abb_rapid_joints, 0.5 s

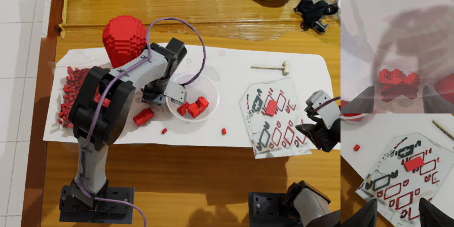R joints -34 62 49 -68 -38 -76, 206 -288 170, 43 44 -78, 72 -70 0, 42. L joints -29 119 80 -56 -9 68, 328 128 22, 0 18 -98, -99 12 2, 49. Camera -47 50 933, 33 2 -94, 4 -100 -1
T_ROB_R: MoveAbsJ [-33.5,62.4,49.2,-68.3,-37.6,-76.5], vmax, fine, tool0;
T_ROB_R: g_MoveTo 41.6;
T_ROB_L: MoveAbsJ [-28.6,119.4,80.4,-55.9,-9.3,68.0], vmax, fine, tool0;
T_ROB_L: g_MoveTo 49.3;

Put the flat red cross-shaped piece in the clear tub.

T_ROB_R: MoveAbsJ [-34.0,63.3,50.0,-68.8,-39.1,-76.8], vmax, fine, tool0;
T_ROB_L: MoveAbsJ [-28.4,119.8,79.4,-54.2,-9.4,68.2], vmax, fine, tool0;
T_ROB_L: g_MoveTo 49.1;
